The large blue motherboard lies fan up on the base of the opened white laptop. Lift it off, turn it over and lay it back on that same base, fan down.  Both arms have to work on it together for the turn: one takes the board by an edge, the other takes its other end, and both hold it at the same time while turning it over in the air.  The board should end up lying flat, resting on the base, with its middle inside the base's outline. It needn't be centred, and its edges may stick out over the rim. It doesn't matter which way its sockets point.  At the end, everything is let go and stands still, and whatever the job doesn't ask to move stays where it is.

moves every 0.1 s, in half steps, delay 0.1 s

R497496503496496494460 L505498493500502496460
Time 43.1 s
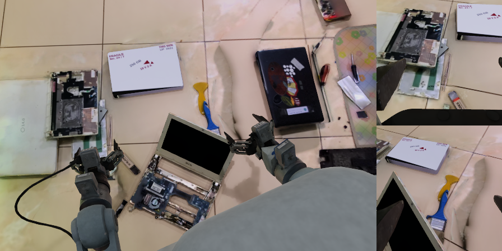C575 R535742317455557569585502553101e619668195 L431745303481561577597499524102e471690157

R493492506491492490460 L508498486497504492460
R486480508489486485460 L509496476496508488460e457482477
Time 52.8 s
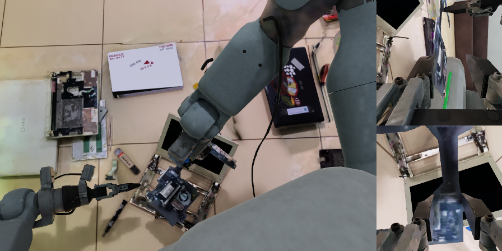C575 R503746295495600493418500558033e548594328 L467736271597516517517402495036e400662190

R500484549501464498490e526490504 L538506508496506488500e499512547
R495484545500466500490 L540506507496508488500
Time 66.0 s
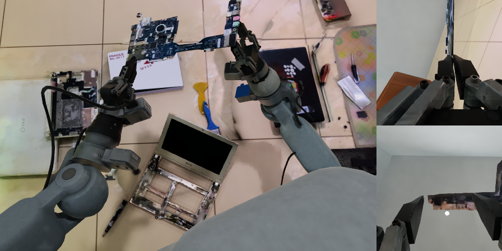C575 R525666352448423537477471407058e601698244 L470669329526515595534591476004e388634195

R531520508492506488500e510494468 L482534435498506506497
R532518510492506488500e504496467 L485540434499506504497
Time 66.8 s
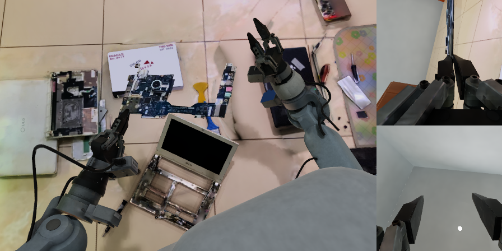C575 R537674357441437550464465413058e607695236 L465683304534518592524593473004e391623176

R534512517493508491500 L480558447496504505497
R532514517491506490500 L479560449496504505497
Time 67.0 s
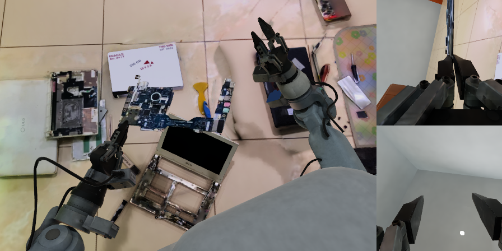C575 R541676359440440554460464416058e608694234 L464689299536519592522594472004e391621174

R530514518491506490500 L481562450498504506497
R530514518494506489500 L481564450498504506497
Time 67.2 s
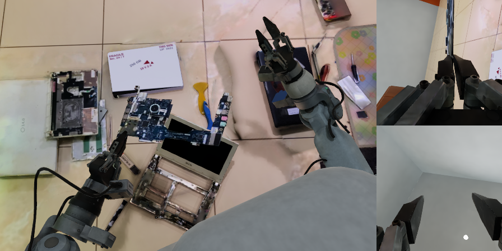C575 R544678361440444557457463418058e611693233 L463694294537519591519594472004e391621173

R528514517494504489500 L483566450496504505497
R531514520494506489500e511492494 L484566453496504505497
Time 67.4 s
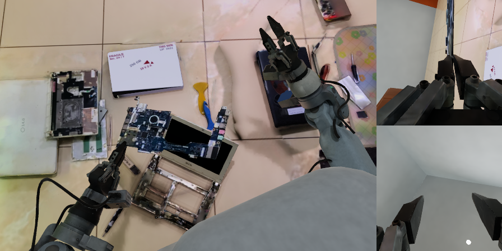C575 R547679363439448559454462420058e612691233 L462700289539520590517594471004e391621173

R529514520493506491500e509494493 L484564453498504506497
R529514520493506491500 L488566454498506506497
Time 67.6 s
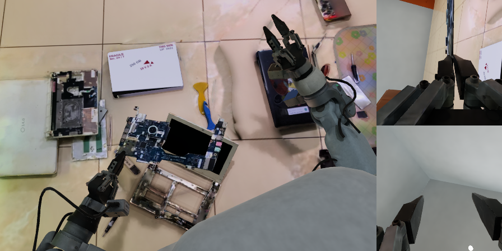C575 R550681365439452562451462422058e614691233 L461705285540521589515595471004e391622174

R527516519491506490500 L487570456496506505497
R528514522491506490500 L486568458498504506497
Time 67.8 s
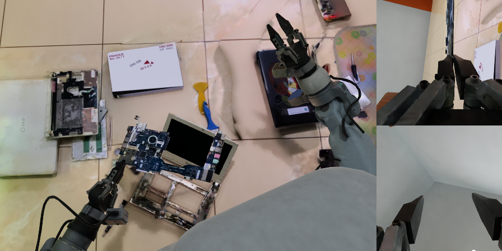C575 R553683368438456565447461424058e615690232 L460711281542522588513595470004e391623175

R521512517495504492500 L486568458498504506497
R518510514497502492500 L488572459497506507497
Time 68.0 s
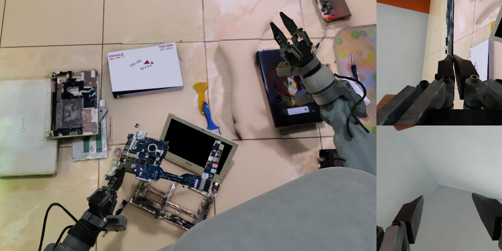C575 R555684370438459567445462426058e617689232 L459718277543523588511595470004e391626176

R515512512496502494500 L487572461497506507497e503532503
R510508508 L487572463498506506497e506536502
